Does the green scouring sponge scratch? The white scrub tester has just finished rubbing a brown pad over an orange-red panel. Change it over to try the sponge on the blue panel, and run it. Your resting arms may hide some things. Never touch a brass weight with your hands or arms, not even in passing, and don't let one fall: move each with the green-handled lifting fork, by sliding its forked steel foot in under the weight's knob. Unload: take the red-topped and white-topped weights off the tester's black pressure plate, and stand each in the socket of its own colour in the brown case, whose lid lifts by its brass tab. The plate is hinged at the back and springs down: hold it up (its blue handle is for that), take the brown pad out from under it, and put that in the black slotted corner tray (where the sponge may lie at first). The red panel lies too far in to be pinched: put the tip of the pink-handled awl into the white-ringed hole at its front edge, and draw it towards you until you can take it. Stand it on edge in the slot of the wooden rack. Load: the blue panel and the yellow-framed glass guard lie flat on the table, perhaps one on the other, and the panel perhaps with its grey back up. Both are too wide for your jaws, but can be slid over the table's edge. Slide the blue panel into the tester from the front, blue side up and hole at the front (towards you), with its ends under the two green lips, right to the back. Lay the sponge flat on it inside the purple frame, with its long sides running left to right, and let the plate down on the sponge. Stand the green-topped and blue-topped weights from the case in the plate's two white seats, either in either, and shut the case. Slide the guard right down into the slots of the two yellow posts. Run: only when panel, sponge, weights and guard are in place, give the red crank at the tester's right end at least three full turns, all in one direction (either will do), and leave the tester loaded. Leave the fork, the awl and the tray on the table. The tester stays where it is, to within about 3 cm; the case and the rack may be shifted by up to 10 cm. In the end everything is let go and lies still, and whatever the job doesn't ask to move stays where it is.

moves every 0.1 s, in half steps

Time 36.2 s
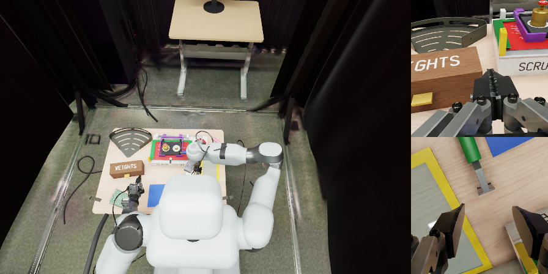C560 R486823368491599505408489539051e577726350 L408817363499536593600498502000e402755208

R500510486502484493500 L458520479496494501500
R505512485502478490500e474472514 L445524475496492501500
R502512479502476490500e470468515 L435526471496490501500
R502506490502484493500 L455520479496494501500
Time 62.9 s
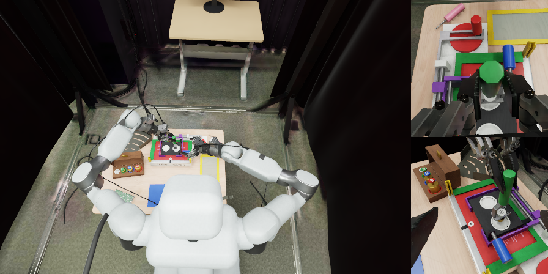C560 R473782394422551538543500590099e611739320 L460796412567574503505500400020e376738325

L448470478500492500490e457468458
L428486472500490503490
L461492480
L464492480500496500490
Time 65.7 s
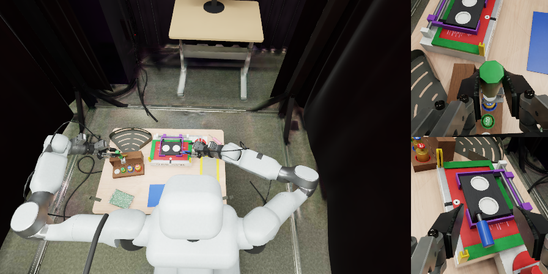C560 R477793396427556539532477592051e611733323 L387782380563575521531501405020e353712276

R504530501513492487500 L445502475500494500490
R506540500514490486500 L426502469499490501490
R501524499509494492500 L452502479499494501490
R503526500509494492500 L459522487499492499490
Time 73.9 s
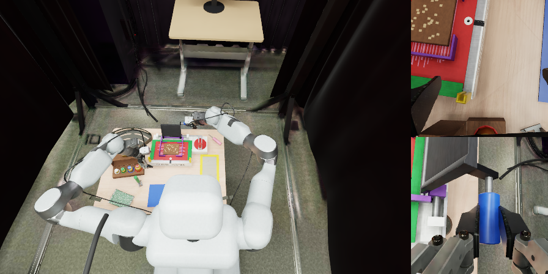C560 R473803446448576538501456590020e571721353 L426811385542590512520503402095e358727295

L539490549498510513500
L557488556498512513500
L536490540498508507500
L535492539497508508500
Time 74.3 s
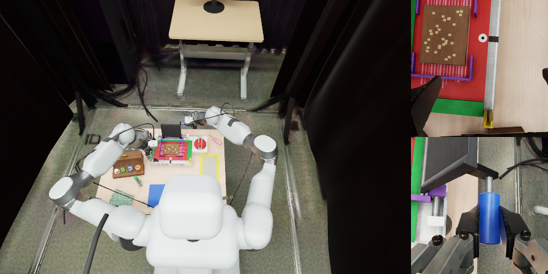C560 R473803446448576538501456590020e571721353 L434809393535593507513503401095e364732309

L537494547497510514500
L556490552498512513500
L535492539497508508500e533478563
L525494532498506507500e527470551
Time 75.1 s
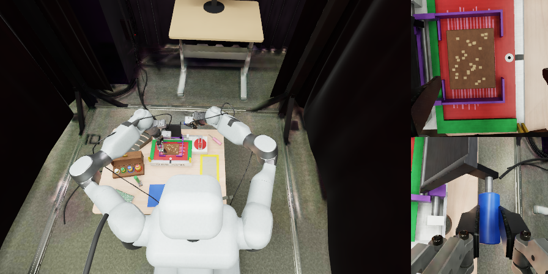C560 R473803446448576538501456590020e571721353 L447807406525597501502501400095e377729330

L513498513e514466526
L504498513500502506500
L507498513
Re501510499 L511498512499502504500
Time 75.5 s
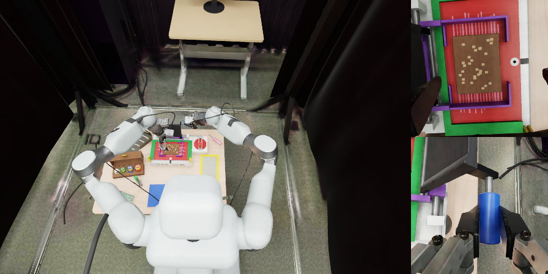C560 R473803446448576539501455589020e571721353 L449807408522598501500501400095e380724334

Re501512499 L508500511e517474520
L506498509e511468517
R496498499 L494498506
L496500501
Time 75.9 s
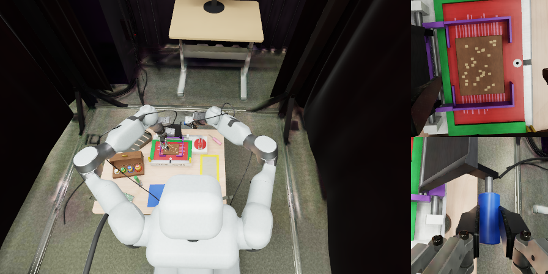C560 R474803446448576539501455589020e571722353 L450807409521598500499500400095e381721336

hold
hold
hold
hold
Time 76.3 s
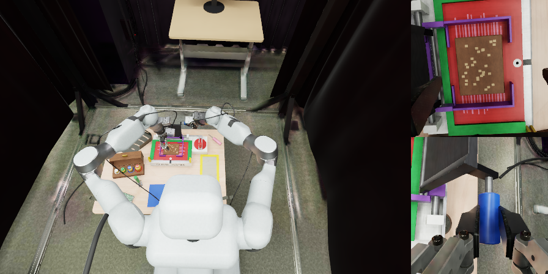C560 R474803446448576538501456590020e571722353 L450807409521598500499500400095e381721336

hold
L500530506
L501560510
L500580506
L497554503
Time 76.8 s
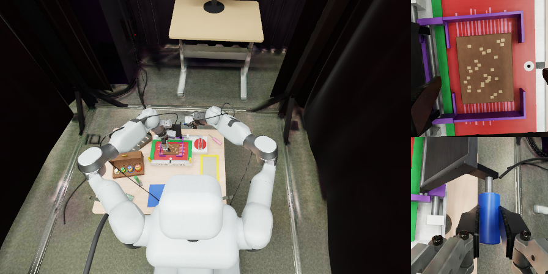C560 R473803446448576538501456590020e571722353 L450816411521598501499501400095e384725338

L496552504e515510510
L500562508e518514513
L496556501
L497544497
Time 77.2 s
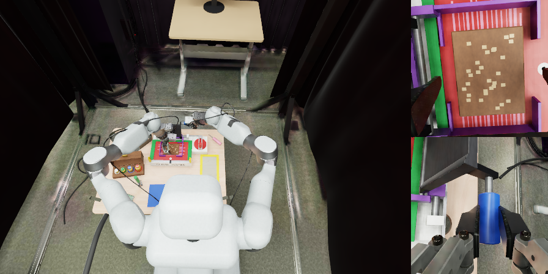C560 R473803446448576538501456590020e571722353 L450826413521598501499501400095e386727339

L499540499
L501532496
L499520496
L500508500500502500472
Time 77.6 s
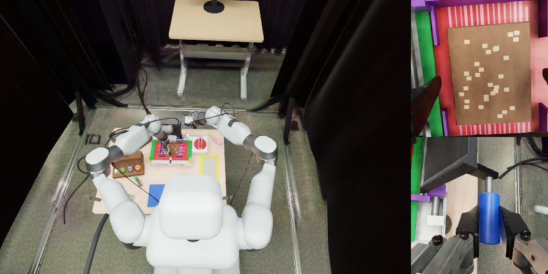C560 R473803446448576538501456590020e571722353 L450831413521598501499501400092e387729339

L500506500500502500472
L501504499499500501479
L500504497499500501489
L500504497500500500489
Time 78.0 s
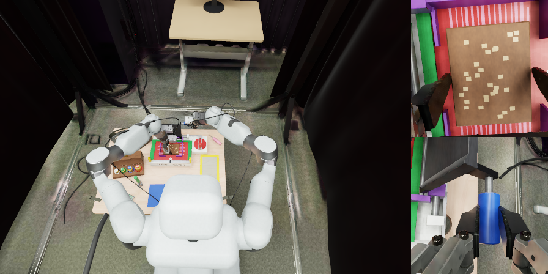C560 R473803446448576538501456590020e571722353 L450831413521598500499501400079e387729340

L499504499500500500489
L499504499
L499504499
L499502499
hold
L494474497
L490444498
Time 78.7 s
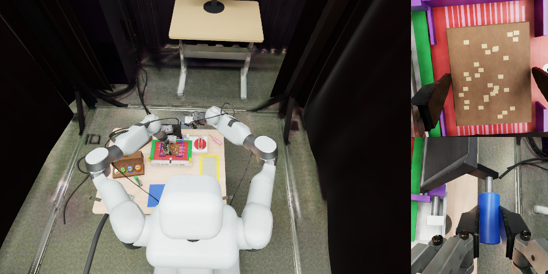C560 R473803446448576538501456590020e571722353 L449829411521598499499499400079e386729339

L491420506
L500438508
L476458507501494499490
L448468503500488500490
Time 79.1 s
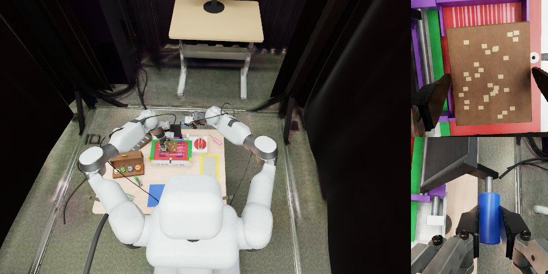C560 R473803446448576538501456590020e571722353 L445820412520598500502499400079e383724337

L431464509503482500490
L463472508501490499490
L462484512501488499490
L447490517501484499490e483482486
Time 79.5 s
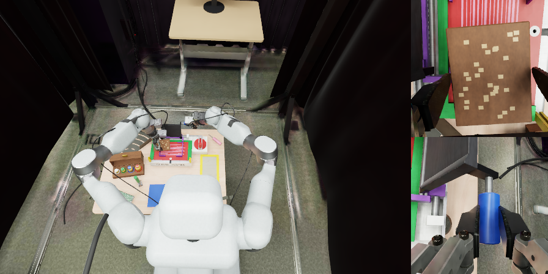C560 R473803446448576538501456590020e571722353 L435817413520598502512499401079e378722333

L425492523503478500490e479482481
L447492517503486500490
R502492479494500500490 L453494518501486499490
R502484456492500500490 L444496523501482499490
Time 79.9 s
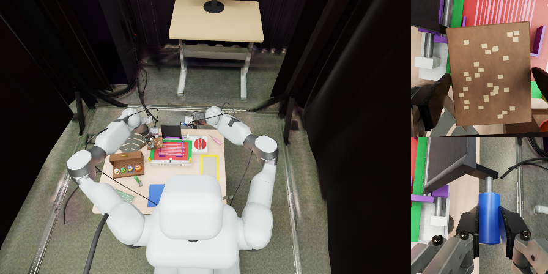C560 R473802444448577537501457590020e572722353 L423816416520598505523500403079e376720331

R502482442489500500490e537500486 L426498527500478500490
R503490460493500501490e526506489 L452498519500486500490
R501496460493500501490 L454498519501486499490
R502498451490502501490 L446498522501482499490
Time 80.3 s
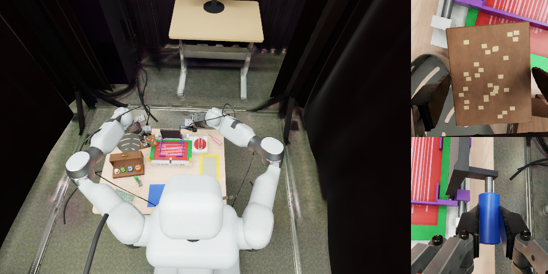C560 R473799435448579533501462593020e578721351 L412817419519598507534500406079e375721330

R502500439489502500490 L426498527501478499490
R504502458492500500490 L450496520501486499490
R503508463492500500490 L452496519501486499490
R504514455489500500490 L446498522501482499490
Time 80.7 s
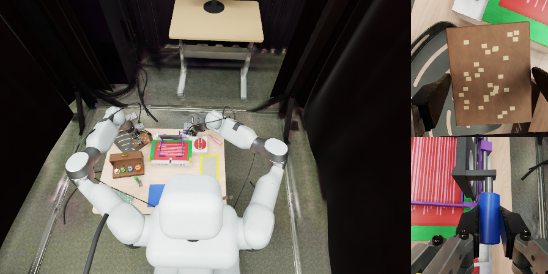C560 R473800426448581527501468595020e581721349 L400818423518598509544500410079e375721329

R504518443489502500490 L430500526500478500490
R505514462492502500490 L454498519500486500490
R503520466492500500490 L457504519501486499490
R505526462492502500490 L447510523501482499490
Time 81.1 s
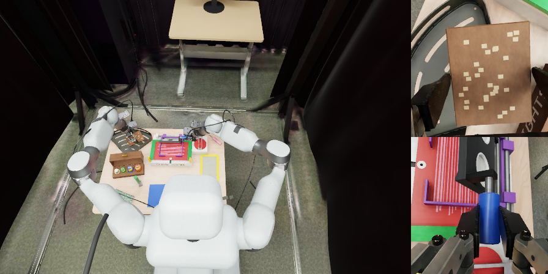C560 R473803417448582522501475597020e583722348 L389819426517598511554500416079e376722331

R505534451489502500490 L430516526501476499490
R506524469492502500490 L454508519501484499490
R506526477494502500490 L467526515503484500490
R505536473492502500490e501500499 L473546515503480500490
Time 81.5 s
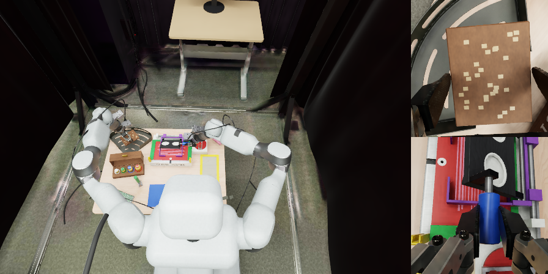C560 R473809409448584517501481598020e585724347 L380825430515598514565501424079e379726333

R503548463489502500490e500502500 L469562511500478500490e528530520
R505542476492500500490 L479566507499480499490e531532520
R505536485493500501490 L489570503500484500490
R503534486492500500490 L497574500500484500490
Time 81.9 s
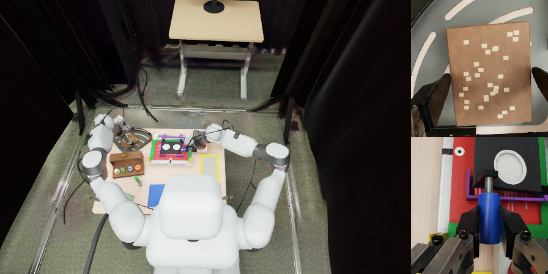C560 R473817404448585511501487599020e584726347 L376839431513598515574501433079e384732336

R502522493 L501546501500490500490
R499518496496502501490 L503526503
R499520493 L501518507
R499514496497502500518e493494504 L503514506501498499517
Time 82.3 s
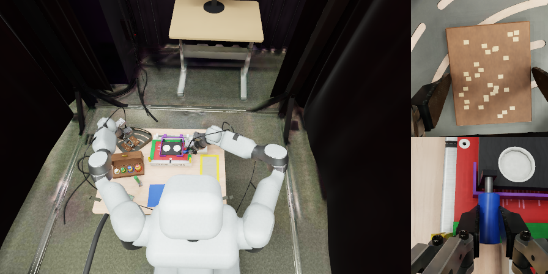C560 R474822402448585509501490599021e584728347 L376845431512598516576501435080e388736338

R499502499497500500518e494488506 L503504503501498499517
R499496501500500500514 L504500501501500499514
L503494506501500499505
L504494507
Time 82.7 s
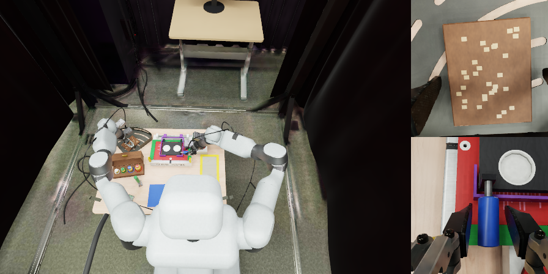C560 R473821402448585509501490599035e583727348 L376846430512598515576501435095e388737338

L504494507
L504494504
L503496503
hold
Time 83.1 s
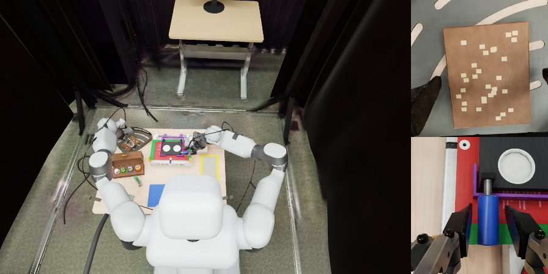C560 R473821402448585509502490600035e584726347 L376846431513598516576500435095e387736337

R525470500503494497500 L507456499499504499500
R552440502507488496500 L514414495497506500500
R552448516513482493514 L530410491494514500460
R535478516514478492514 L553436483490522498460
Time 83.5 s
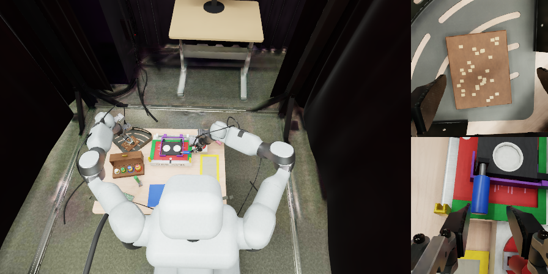C560 R481814404450586509492485598043e588720346 L380832429515598512572497431077e382729335

R524496510513478493510 L557452478489524500463
R527496516513478493500 L551454475490524501483
R528496517513478490500 L553456474492524500494
R531498520513480490500 L554458473492524500500
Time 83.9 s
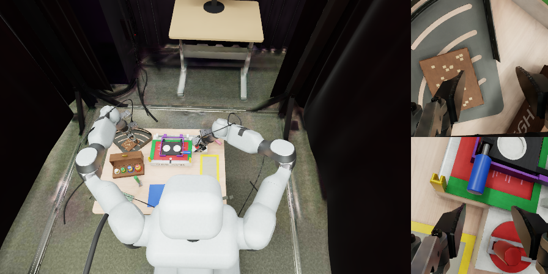C560 R487813406453588509476477594049e588716346 L391823424516599502560492420051e381723335

R525496517514478492500 L556466466492524500500
R527498519514478492500 L557474461492524500500
R525498517513478490500 L557480456492524500500
R527498519513478490500 L557484453493524498500e492468494
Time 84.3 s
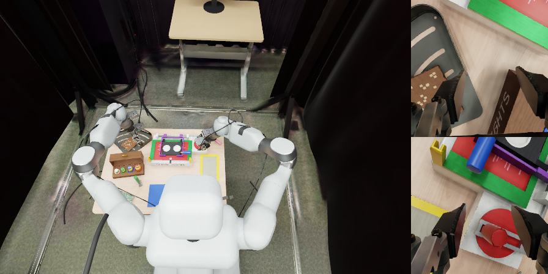C560 R492813409456589511460470586049e587713347 L403817417517598494546487412051e379718335

R525496517514478492500 L555490447493524498500e490466493
R527498519514480492500 L548494446493524501500
R527498519514480492500 L549496441493522498500
R528498520513478490500 L551496440493520498500
